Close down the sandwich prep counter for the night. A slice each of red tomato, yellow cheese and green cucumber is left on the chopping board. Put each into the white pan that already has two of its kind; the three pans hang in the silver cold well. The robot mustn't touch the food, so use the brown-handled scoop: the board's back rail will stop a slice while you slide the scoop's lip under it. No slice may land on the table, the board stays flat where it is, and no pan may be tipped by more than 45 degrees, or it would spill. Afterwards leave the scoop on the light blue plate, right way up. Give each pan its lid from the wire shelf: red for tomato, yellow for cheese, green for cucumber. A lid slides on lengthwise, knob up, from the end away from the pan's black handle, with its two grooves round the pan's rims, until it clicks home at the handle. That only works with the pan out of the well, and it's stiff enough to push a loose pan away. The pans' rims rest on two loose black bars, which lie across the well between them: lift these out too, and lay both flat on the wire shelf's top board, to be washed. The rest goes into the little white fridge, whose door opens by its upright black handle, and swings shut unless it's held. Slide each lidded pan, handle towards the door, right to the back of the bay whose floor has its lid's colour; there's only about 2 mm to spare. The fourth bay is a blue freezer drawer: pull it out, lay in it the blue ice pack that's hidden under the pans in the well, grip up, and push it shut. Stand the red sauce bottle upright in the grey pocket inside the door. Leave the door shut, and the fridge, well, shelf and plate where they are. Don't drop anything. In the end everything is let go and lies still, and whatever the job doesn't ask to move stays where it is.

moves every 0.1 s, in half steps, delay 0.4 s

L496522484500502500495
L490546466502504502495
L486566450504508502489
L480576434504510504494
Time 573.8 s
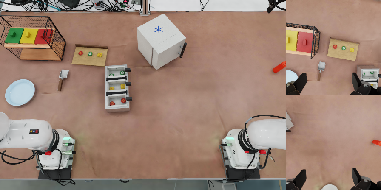C570 R644640388501600496600500508090e641592275 L381647415507600506599492509088e378595293

L476574422506510504489
L474572418506510504495
L474572418508510504490
L474572418508510504494
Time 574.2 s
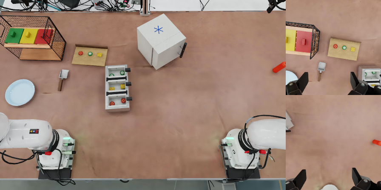C570 R644640388501600496600500508090e641592275 L381654413507600505599493508080e378594290

L476572420508510506489
L476572422506512506494
L474572422506512506489
L472572424508512506495
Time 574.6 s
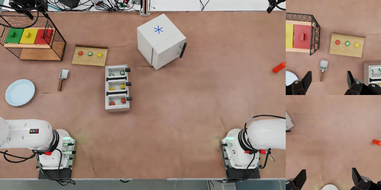C570 R644640388501600496600500508090e641592275 L379665405506600506600493504069e378592281

L470570426508510508490
L470570426508510508495
L472568426508510508494
L472568428508512508500
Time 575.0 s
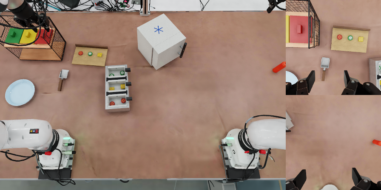C570 R644640388501600496600500508090e641592275 L377677396506600507600494499057e378592272

L472568430508512506500
L472570432508510506500
L474572436508510506500
L474574438506508506500
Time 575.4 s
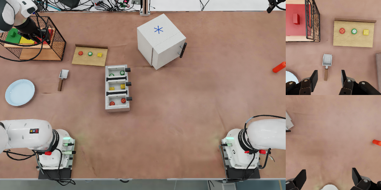C570 R644640388501600496600500508090e641592275 L375689387505600509600495495049e378592265

L476574442506508506500
L478574446506508506500
L478576452506508506500
L478576454506508506500
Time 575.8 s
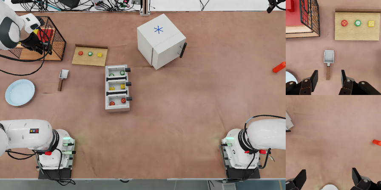C570 R644640388501600496600500508090e641592275 L372701379504599510600496491049e378592260

L480580458506506506500
L480584464504506506500
L482560476502506504500
L484558482502506504500
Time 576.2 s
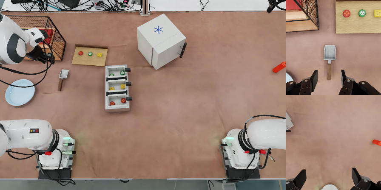C570 R644640388501600496600500508090e641592275 L371714373504599511599498489049e377592260

L484554488
L484554490
L486542490
L488536492
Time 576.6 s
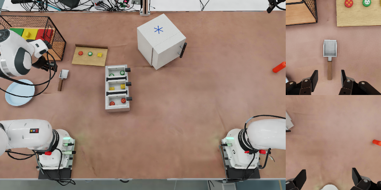C570 R644640388501600496600500508090e641592275 L370725368503599513599499488049e377592262

L490530494
L490528494
L490526492
L492524492
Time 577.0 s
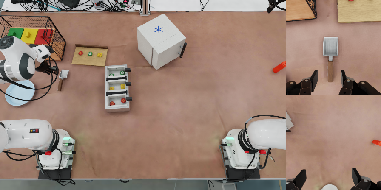C570 R644640388501600496600500508090e641592275 L369732366502599513599499487049e377592267

L492522494
L494520494
L494520494
L494516494
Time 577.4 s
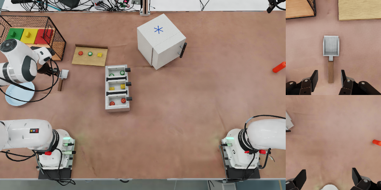C570 R644640388501600496600500508090e641592275 L368736366502599513599500487049e376592271

L496510496
L496504496
hold
hold
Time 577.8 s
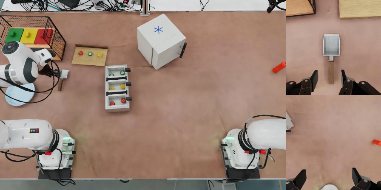C570 R644640388501600496600500508090e641592275 L368739365502599513599500487049e376592274

hold
hold
hold
hold
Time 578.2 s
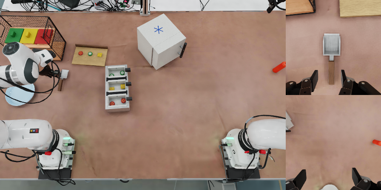C570 R644640388501600496600500508090e641592275 L368740365502599513599500487049e376592275

hold
hold
hold
hold
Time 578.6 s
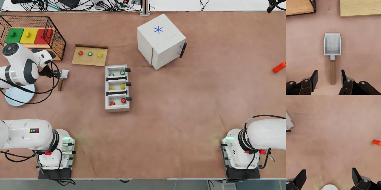C570 R644640388501600496600500508090e641592275 L367740365502599513599500486049e376592275

hold
hold
L502524500500500500492
L502548498500500500492
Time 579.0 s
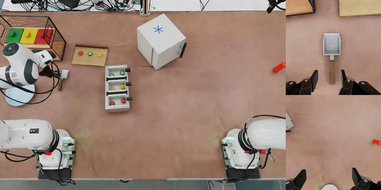C570 R644640388501600496600500508090e641592275 L367740365502599513599500486049e376592275

L502550498498500500493
L502564498496500500494
L502568502496498500494
L502568504496498498495
L502556504
L500550504
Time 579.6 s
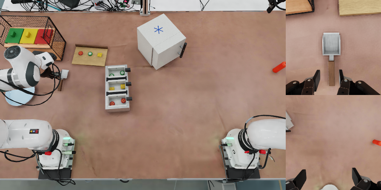C570 R644640388501600496600500508090e641592275 L367743364501599515599501485041e376592278

L500542510
L500538512
L502532512
L504532512
